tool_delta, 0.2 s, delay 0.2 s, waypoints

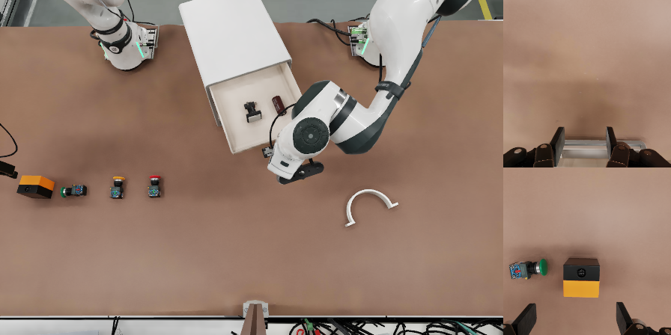R -789 871 293, 0 100 1, -100 0 -1, 88. L 77 849 371, -7 94 33, -95 3 -31, 50. Camera 1062, -2 94 34, 100 2 0

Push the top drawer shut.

R500500500500500501501 L428504520496493500500
